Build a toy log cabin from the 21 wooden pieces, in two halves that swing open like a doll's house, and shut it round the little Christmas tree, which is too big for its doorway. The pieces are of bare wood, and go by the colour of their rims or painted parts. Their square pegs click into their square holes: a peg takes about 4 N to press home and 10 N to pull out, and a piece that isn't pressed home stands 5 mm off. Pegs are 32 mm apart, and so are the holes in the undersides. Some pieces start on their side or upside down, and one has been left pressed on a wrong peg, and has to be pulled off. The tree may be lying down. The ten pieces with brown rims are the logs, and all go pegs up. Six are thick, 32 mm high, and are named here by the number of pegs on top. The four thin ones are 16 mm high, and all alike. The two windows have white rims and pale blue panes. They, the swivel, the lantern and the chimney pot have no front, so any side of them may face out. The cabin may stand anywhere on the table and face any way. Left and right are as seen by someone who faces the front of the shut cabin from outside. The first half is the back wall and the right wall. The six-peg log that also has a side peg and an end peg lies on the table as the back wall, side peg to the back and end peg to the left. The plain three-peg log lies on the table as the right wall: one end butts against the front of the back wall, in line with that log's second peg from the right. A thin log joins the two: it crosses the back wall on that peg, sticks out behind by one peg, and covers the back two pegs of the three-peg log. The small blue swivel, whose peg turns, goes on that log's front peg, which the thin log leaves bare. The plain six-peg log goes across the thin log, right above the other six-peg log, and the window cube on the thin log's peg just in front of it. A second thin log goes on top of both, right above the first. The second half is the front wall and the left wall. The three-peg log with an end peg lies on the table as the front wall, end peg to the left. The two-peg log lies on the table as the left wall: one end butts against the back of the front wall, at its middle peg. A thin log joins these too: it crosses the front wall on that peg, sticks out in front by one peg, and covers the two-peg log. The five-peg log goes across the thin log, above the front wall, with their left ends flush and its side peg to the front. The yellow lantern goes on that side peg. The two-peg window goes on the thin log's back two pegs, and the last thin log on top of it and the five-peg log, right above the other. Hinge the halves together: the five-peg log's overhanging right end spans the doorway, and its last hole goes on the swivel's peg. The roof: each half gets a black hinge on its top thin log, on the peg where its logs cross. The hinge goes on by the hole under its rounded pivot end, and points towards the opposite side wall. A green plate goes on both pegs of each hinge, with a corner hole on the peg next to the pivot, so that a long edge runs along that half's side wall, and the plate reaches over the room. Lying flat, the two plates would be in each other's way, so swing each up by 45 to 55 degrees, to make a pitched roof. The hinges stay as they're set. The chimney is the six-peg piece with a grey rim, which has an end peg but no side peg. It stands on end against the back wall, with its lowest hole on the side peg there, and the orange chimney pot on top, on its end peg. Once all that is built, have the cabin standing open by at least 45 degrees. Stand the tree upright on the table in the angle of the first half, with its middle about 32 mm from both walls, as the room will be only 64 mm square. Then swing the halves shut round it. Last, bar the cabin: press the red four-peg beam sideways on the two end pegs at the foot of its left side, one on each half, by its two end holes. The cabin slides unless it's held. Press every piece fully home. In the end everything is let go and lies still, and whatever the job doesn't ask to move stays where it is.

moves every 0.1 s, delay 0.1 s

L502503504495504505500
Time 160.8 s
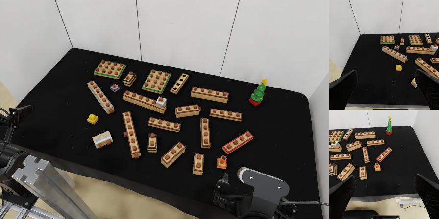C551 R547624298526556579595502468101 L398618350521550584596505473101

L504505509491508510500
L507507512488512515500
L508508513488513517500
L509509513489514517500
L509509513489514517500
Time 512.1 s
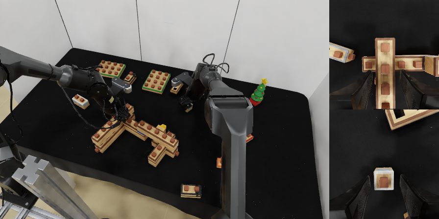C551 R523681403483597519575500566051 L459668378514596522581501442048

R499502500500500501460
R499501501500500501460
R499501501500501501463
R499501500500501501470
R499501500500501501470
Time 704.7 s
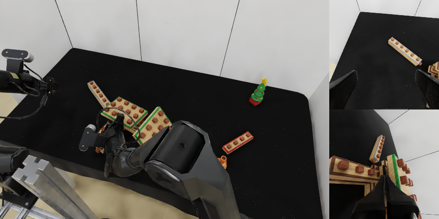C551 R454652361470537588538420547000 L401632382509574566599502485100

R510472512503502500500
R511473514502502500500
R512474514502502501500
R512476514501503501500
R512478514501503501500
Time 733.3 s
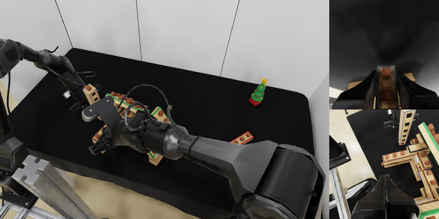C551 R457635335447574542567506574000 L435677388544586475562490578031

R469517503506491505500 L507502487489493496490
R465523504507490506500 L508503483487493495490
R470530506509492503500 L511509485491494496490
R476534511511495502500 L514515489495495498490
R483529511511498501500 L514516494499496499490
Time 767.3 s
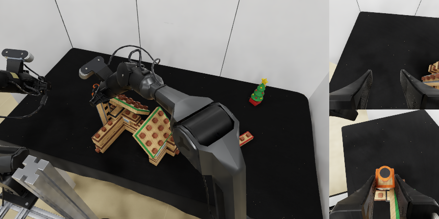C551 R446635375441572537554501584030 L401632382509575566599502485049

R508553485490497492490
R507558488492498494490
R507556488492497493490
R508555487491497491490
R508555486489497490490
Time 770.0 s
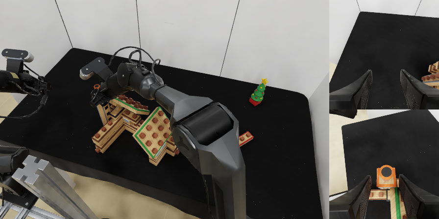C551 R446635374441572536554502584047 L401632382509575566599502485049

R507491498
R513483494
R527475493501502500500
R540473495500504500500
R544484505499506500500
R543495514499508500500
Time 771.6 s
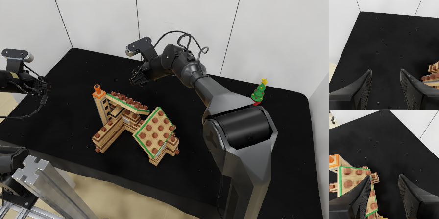C551 R482626390452570553574501567047 L401632382509575566599502485049

R527513516499508501500
R531514517498509501500
R537515520499510501500
R528513515499507501500
R528512514499507501500
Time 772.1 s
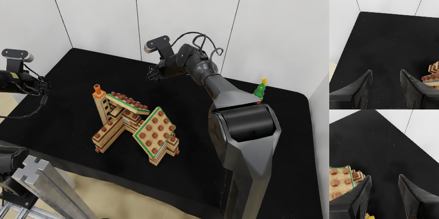C551 R495630398459570558582501557047 L401632382509575566599502485049

R531512514499508501500
R537513516499510501500
R529511513500508500500
R529511512500508500500
R533511512500509501500
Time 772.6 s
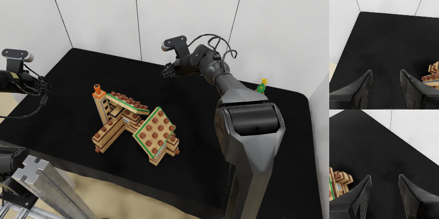C551 R507632403465570562588502548047 L401632382509575566599502485049

R539513513500510501500
R531511510500508501500
R531512509499507500500
R535514508499508500500
R540514509499510501500
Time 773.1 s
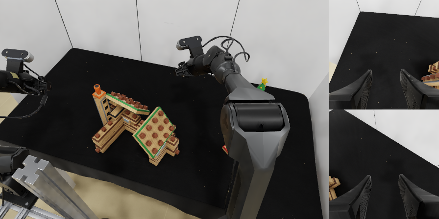C551 R520635406471570565592502539047 L401632382509575566599502485049

R531511508500508501500
R531510506500508501500
R535511506500508500500
R541513506500509500500
R532511505500507500500
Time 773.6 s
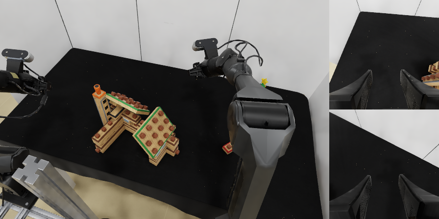C551 R536639409480570568596502527047 L401632382509575566599502485049

R532510504500508501500
R535510503500509501500
R541511503500510501500
R532510502500508500500
R532509501500508500500
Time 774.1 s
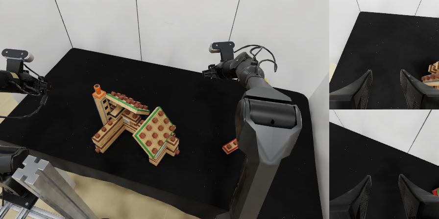C551 R549641410487571569599502517047 L401632382509575566599502485049

R536509500501508500500
R542511499500510500500
R533510500500508500500
R532510498500508501500
R536511497500508500500
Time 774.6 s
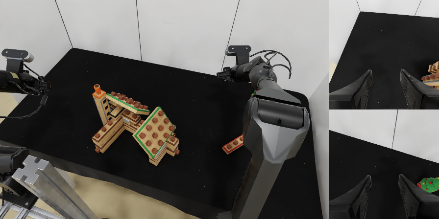C551 R563644409495571570600502506047 L401632382509575566599502485049

R542511496501510500500
R533509497501508500500
R532509496500508500500
R535511494500508500500
R541513493500510500500
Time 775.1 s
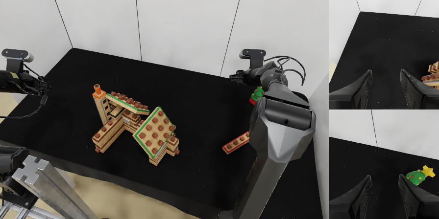C551 R575647408501571571600501496047 L401632382509575566599502485049

R533510494500508500500
R531510495500508500500
R530510496501507500500
R530511496501507500500
R528510496501507500500
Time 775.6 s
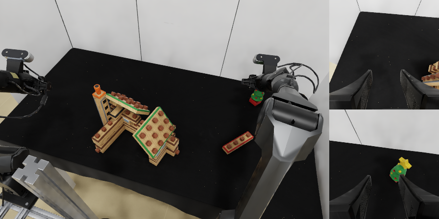C551 R588651405509571570599501486047 L401632382509575566599502485049

R523508497500506500500
R516509502500504500500
R511510505
R508511505
R507510505
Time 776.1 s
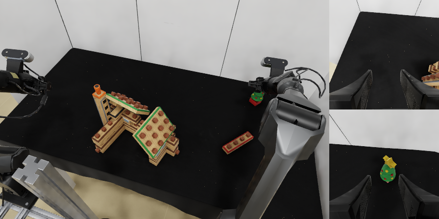C551 R594654406512571570598501482047 L401632382509575566599502485049

R507509505
R508509505
R508509504
R506506502
R505504501
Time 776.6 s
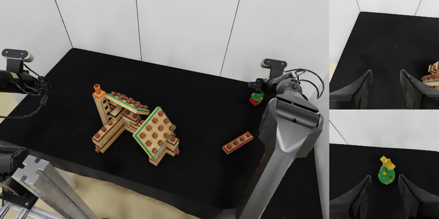C551 R595657407512571569598501482047 L401632382509575566599502485049

R504502501
R504502501
R503502500
R503503500
R503502500
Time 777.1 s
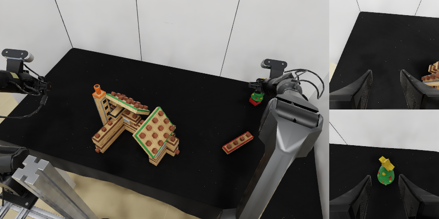C551 R596657408512571569598501481047 L401632382509575566599502485049

R502502500
hold
hold
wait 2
R500504506
R500507511501499499500
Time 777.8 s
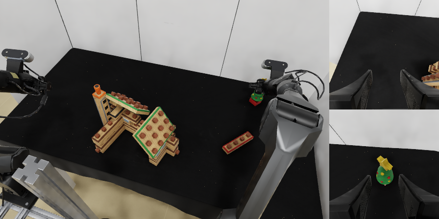C551 R597658408513571570598501481047 L401632382509575566599502485049

R499509514
R498507510
R497505508
R497505507
R498505508
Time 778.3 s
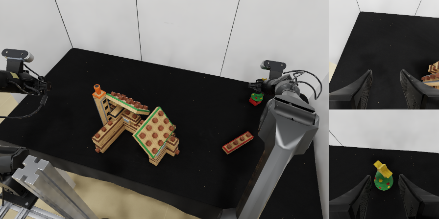C551 R598661412513570570598501481047 L401632382509575566599502485049

R498506508
R497506507
R497505506
R497505505
R497503504
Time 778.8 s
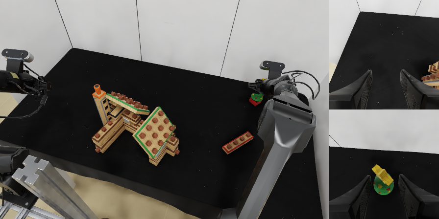C551 R598663414513570570598501481047 L401632382509575566599502485049

R496501503
R496500502
R496500501
R496500501
R496500501
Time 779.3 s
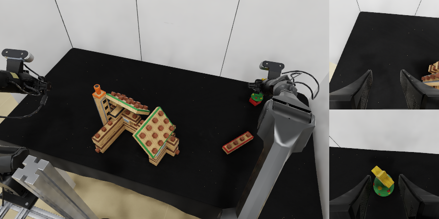C551 R598663414513570570598501481047 L401632382509575566599502485049

R497500501500499500460
R498500500500500500460
R499500500500500500467
R499500500500500500471
R500500500500500500471
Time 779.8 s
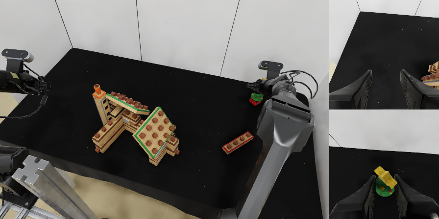C551 R597664415513570570598501482030 L401632382509575566599502485049

R500500500500500500471
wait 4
R500489500
R499478501
R483469505499494500490
R466461510499489500490
R455468512499485500490
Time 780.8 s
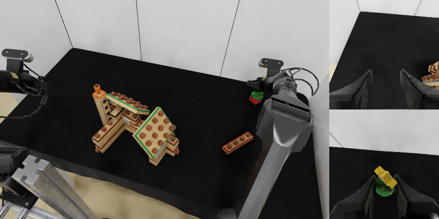C551 R594658416510571569599500486030 L401632382509575566599502485049

R451479511498485500490
R453488508498485500490
R467491505499489500490
R467491505499488499490
R463490505500487500490
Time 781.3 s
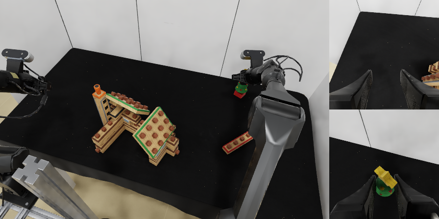C551 R576656419497574567600500505030 L401632382509575566599502485049

R456490506500485500490
R465490505500488500490
R464490503500488500490
R462491502501488501490
R456492502501486501490
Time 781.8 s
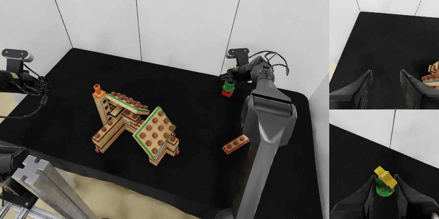C551 R561655421486575565598499521030 L401632382509575566599502485049

R464492501500488501490
R463494499500488501490
R460494498500487501490
R456493498500485501490
R464493497500488501490
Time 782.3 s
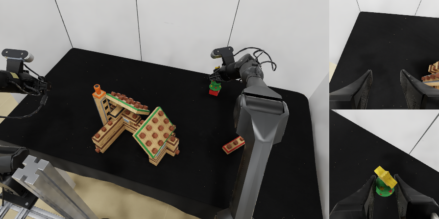C551 R547655421476575562593500536030 L401632382509575566599502485049

R463493496500487501490
R461492496501486502490
R455492495501484502490
R464493496501488502490
R463493494501488502490
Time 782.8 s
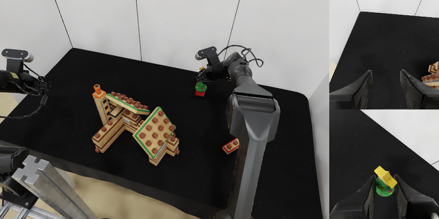C551 R531655419465575556585500553030 L401632382509575566599502485049

R461493493501487502490
R455493491501484502490
R463494492500487502490
R463494490500487502490
R461494489501486502490
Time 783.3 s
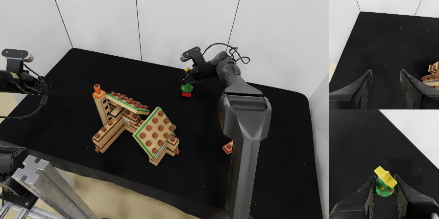C551 R519654416456574551576501565030 L401632382509575566599502485049

R456494488502484502490
R465494490501487502490
R465498488500487503490
R466500487500487503490
R465501487501487503490
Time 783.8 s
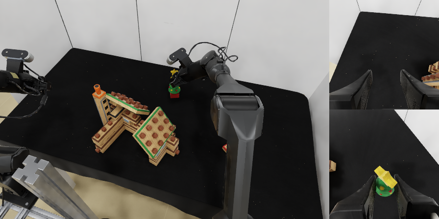C551 R504654413447572544563499578030 L401632382509575566599502485049

R467502487501488503490
R476503489500491502490
R485508491499494502490
R491512493498496502490
R493514494498497502490
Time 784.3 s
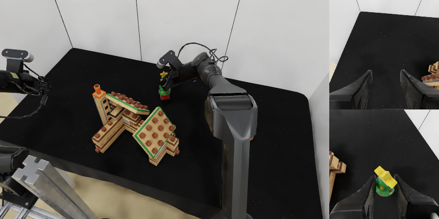C551 R497655410443571541556498583030 L401632382509575566599502485049

R494513494498497502490
R494511495498498502490
R495509496
R495509497
R495508497500499502490
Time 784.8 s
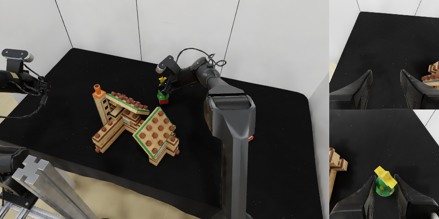C551 R496659409441571538555500584030 L401632382509575566599502485049

R496506498
R497503498
R497502498
R497501498
R497501498
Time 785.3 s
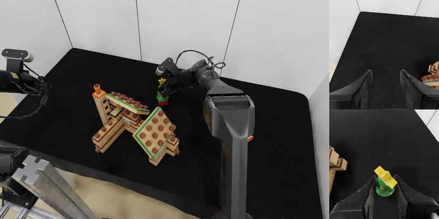C551 R496661409441571539554499584030 L401632382509575566599502485049

R497501498
R498501498
R499501498
R499500499
hold
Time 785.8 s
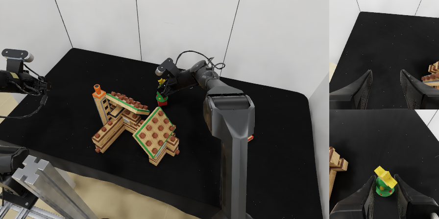C551 R495661408440570538554500584030 L401632382509575566599502485049

hold
R500502500
R500505501
R500507501
R500507500
R501507500
R501505501500500499507
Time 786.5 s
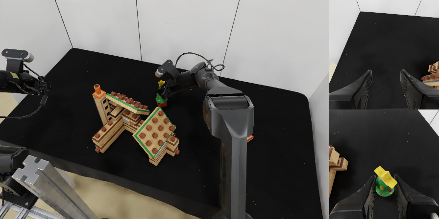C551 R495663408440570537554501584030 L401632382509575566599502485049

R501504501
R501502501500501499514
R501501502
R501501501501501499511
R502501501
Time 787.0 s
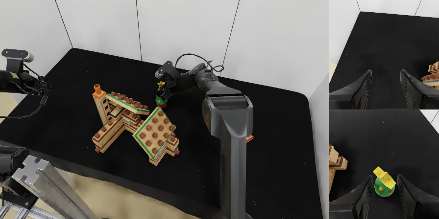C551 R495664408440570538554501584044 L401632382509575566599502485049

R502501500
R501501500
hold
hold
hold
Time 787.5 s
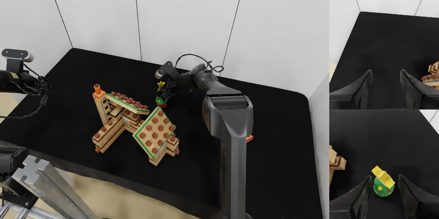C551 R495665408441571538554500584045 L401632382509575566599502485049

hold
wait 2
R507491497 L511495507499506500500
R514482493 L521489514498511500500
R521473488 L529483519498516500500
R528468485499501500500 L534485520497517500500
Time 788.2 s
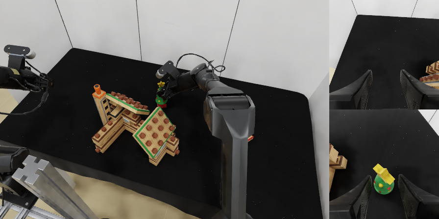C551 R499659407441570540556499583045 L407627387516574565596503474049

R528470482498501500500 L533488518496517500500
R530473479496505499500 L533490516497517500500
R531476477495508499500 L534491515497517500500
R533477476494510498500 L535492515497517500500
R524484483495507499500 L526496510497512500500
